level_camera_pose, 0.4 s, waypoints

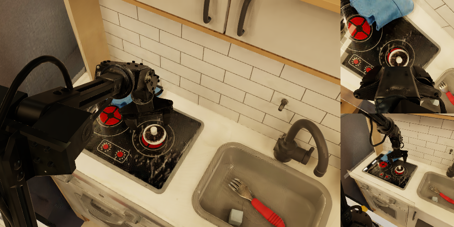R -42 578 376, 6 99 12, 99 -8 14, 56. Camera 729, 0 83 56, 100 0 0
R490644344506599512599492514056

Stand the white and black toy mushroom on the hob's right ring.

done
